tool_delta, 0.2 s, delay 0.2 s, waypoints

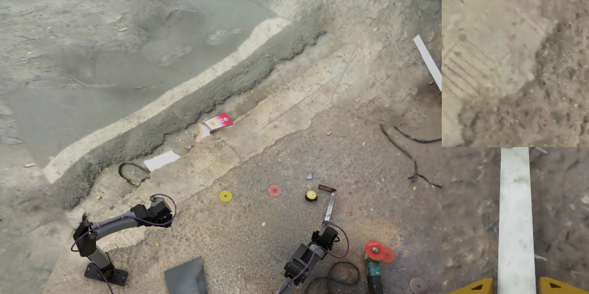R 501 1956 888, 28 67 69, 93 -2 -36, 21. L -298 1839 923, 6 86 50, 99 1 -14, 92. Camera 1995, 0 81 59, 100 0 0

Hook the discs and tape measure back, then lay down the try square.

R492502521503499497492 L499500501501500500501
